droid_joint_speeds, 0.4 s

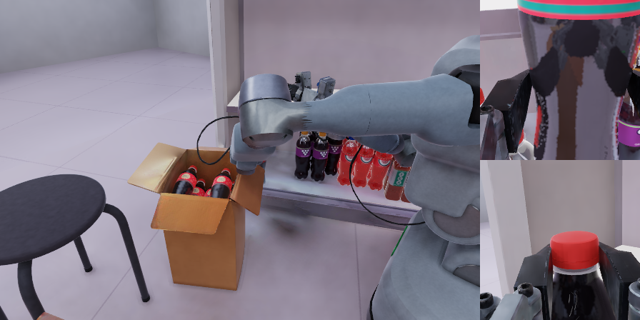R joints -40 85 -23 110 16 -27 75, 559 -44 473, 95 -29 9, -29 -96 0, 28. L joints 157 50 -83 -82 -88 -36 25, 560 -44 321, 32 -94 -8, -95 -32 0, 57. Camera 7 821 769, 55 -66 -51, -77 -64 0

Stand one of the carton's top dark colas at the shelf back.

[0.00, 0.00, 0.00, 0.00, 0.01, -0.01, 0.00, 1.00, 0.01, 0.00, 0.00, 0.01, 0.00, -0.01, 0.00, 0.15]
